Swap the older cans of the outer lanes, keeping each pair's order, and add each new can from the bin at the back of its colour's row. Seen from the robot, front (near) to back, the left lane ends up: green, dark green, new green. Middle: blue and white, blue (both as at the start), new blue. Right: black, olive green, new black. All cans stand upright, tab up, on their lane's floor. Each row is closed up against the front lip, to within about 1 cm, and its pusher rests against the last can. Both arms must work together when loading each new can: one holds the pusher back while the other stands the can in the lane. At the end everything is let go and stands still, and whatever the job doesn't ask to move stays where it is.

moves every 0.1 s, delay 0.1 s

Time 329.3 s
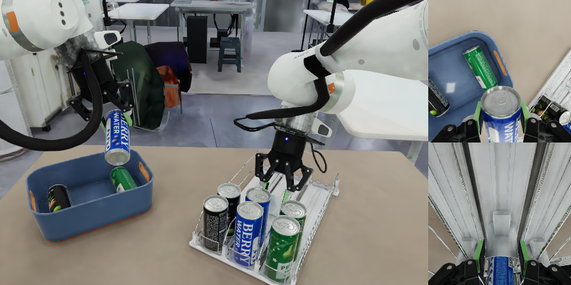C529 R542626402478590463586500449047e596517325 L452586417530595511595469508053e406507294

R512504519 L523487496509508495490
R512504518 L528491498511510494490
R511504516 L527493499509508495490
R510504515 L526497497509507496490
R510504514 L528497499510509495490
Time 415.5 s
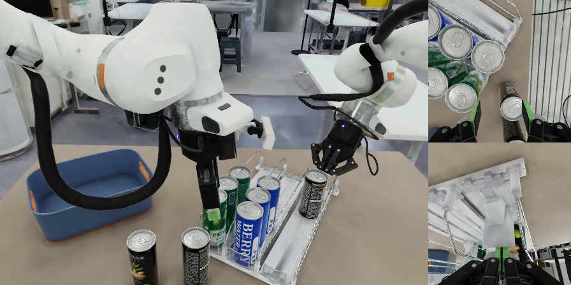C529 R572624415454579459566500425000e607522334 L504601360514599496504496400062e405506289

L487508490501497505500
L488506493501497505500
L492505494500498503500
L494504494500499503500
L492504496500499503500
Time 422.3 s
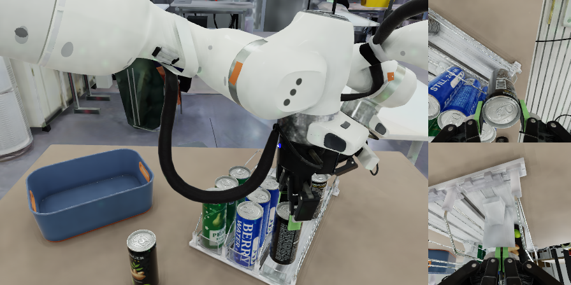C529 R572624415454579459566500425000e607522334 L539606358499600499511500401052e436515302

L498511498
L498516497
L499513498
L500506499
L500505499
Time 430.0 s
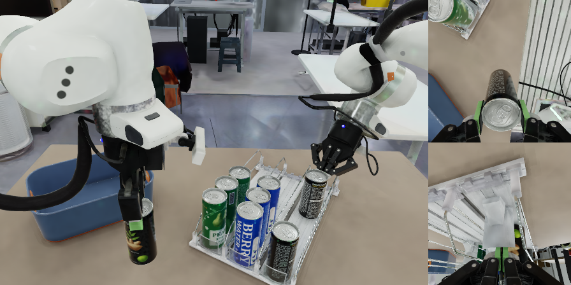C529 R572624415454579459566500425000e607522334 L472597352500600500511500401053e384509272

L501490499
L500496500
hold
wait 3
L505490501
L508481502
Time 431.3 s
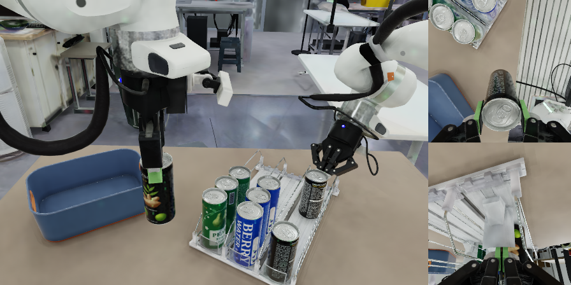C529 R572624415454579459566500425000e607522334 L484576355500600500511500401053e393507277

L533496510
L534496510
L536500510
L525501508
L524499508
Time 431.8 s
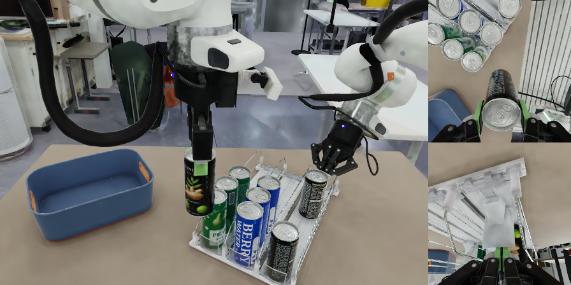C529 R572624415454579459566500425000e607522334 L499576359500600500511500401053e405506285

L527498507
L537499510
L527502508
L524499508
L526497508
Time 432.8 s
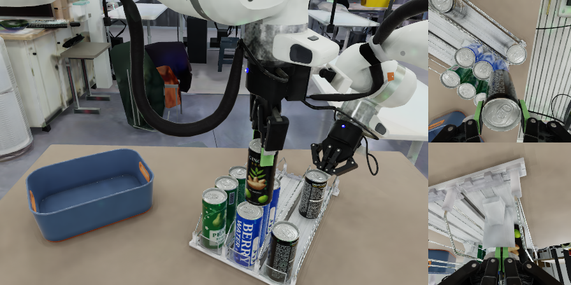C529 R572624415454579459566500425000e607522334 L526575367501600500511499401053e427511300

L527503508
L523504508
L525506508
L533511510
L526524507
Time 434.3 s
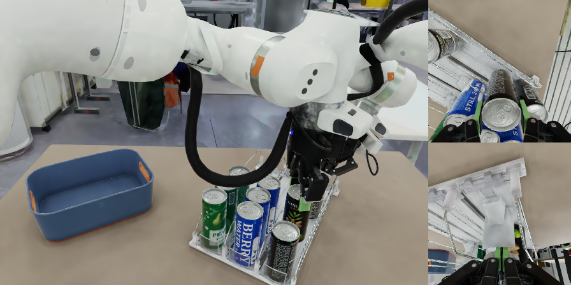C529 R572624415454579459566500425000e607522334 L547606372500600499511499401053e445523311

L501512500
L500510500
L501509500
L501510500
L501509500
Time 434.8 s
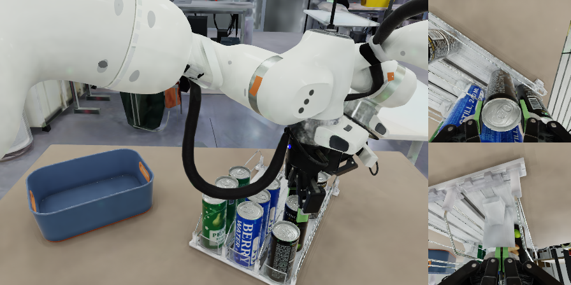C529 R572624415454579459566500425000e607522334 L547613372500600499511499401053e446524311

L500509500
L500506501
L501506500
L501505500
L501505500500499500514
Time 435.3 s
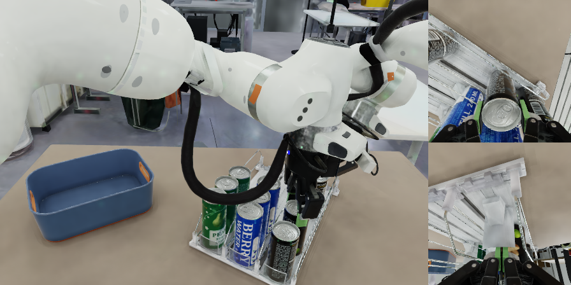C529 R572624415454579459566500425000e607522334 L547615372500600499511499401053e446524312

L500504501500499500509
L500504500501500500509
L500503500
L500502500
hold
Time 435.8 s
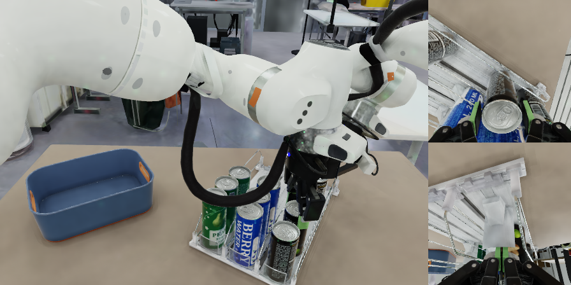C529 R572624415454579459566500425000e607522334 L547616372500600500512500401061e446524311

hold
hold
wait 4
L500494500
L500487500
R498497497 L499473499
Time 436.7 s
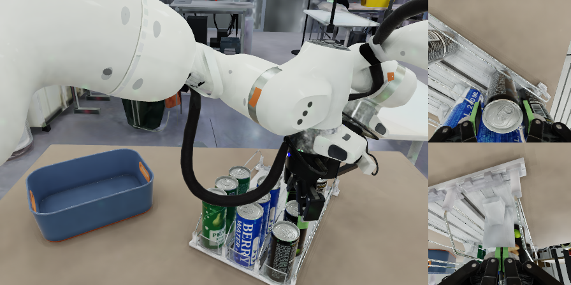C529 R572624415454579459566500425000e607522334 L547615373500600500512500401061e446524311

R497495495 L497464499
R497495495 L497473499
R499483500 L487475498
R501471504 L477474497
R503464506 L463464500
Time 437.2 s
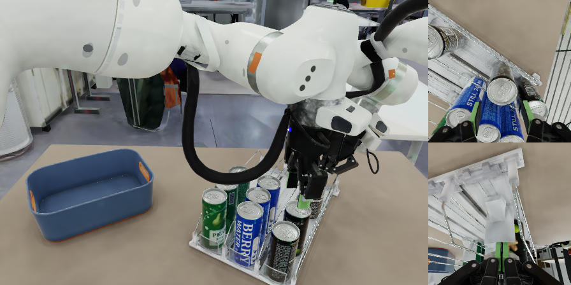C529 R571620415454579460566500425000e607521332 L544601372500600501512501401061e443521309

R504467504 L456464503
R504479498499499501540 L462475506
R506484494499499501540 L470480505
R507487491499500501540 L476483503
R510482489499500501540 L482488502
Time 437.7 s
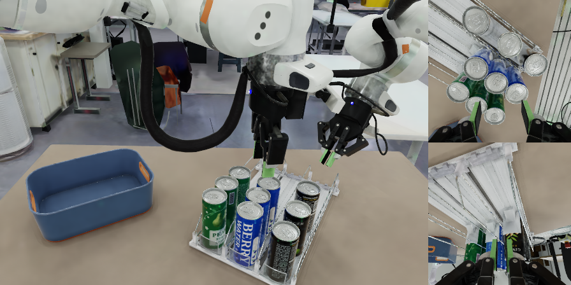C529 R574608415454579460566500425015e608519329 L526586375500600501512501401061e430513304

R511480487499500501540 L489493501
R511479488500500500533 L494496500
R509485490500499500525 L495496500
R505489492499499501517 L494496500
R504491494499500501509 L496497499
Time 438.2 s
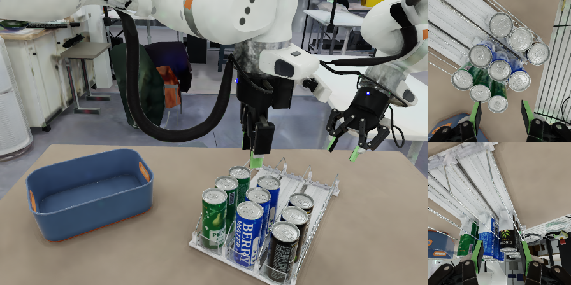C529 R580600410454579459566500425060e609515323 L521582376500600501512501401061e427512302

R504491495 L498499499
R501491495
R501492494
R503493495
R503492494
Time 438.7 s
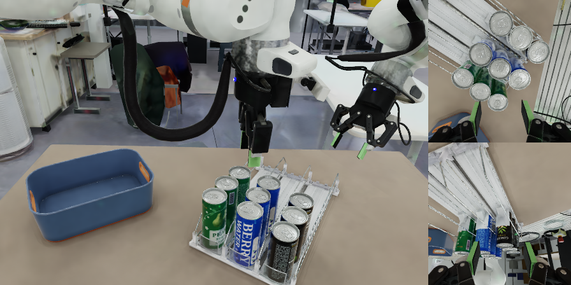C529 R582597409454579460566500425061e609514322 L521582376500600500512500401061e426512302

R502493495
R500496496
R500498498
R499498498
R499498499
R499498498
R499498498
R499498499
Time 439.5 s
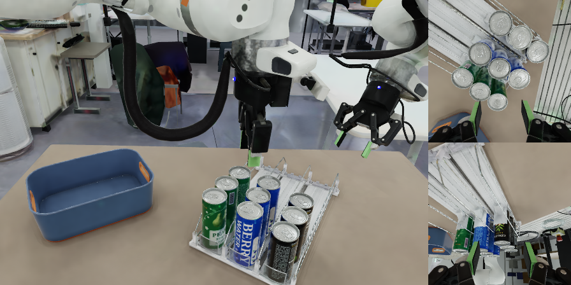C529 R583596408454579460566500425061e609514321 L521582376500600500512500401061e426512302

R499498500
hold
hold
hold
hold
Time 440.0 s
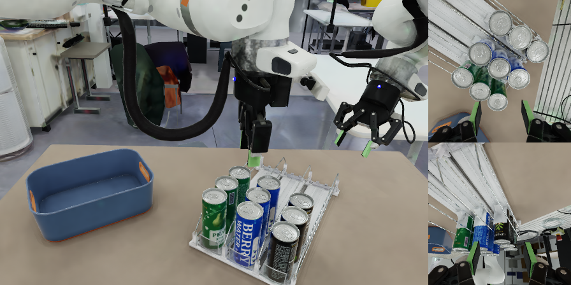C529 R583595408454579459566500425061e609514321 L521582376500600500512500401061e426512302

hold
hold
hold
hold
hold
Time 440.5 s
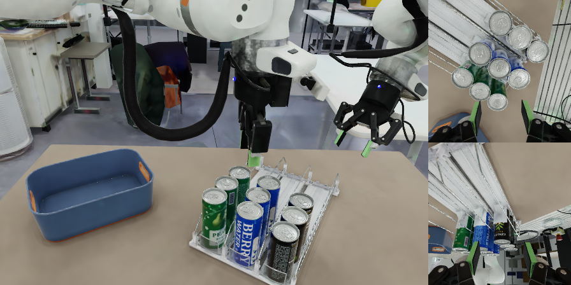C529 R583595408454579459566500425061e609514321 L521582376500600500512500401061e426512302

hold
hold
hold
hold
hold
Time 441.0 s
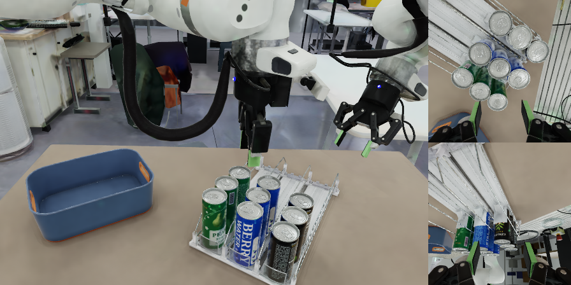C529 R583595408454579459566500425061e609514321 L521582376500600500512500401061e426512302

done
